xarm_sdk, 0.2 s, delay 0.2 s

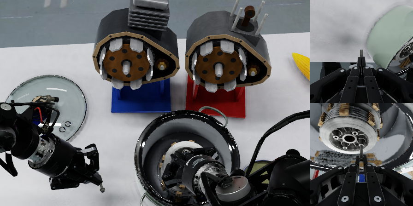R 360 24 133, 53 33 -78, -53 85 0, 10. L 309 202 126, -9 -52 -85, 50 -76 41, 4. Camera 96 67 902, 46 1 -89, 3 -100 0
right.set_servo_cartesian([360.1, 24.5, 133.2, -180.0, 38.8, -147.9])
right.set_gripper_position(95)
left.set_servo_cartesian([308.7, 202.0, 125.8, 154.0, 19.2, 24.4])
left.set_gripper_position(43)

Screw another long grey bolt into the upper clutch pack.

right.set_servo_cartesian([357.1, 25.2, 131.2, -180.2, 38.4, -147.7])
right.set_gripper_position(0)
left.set_servo_cartesian([315.4, 191.6, 150.0, 148.9, 28.3, 36.3])
left.set_gripper_position(0)
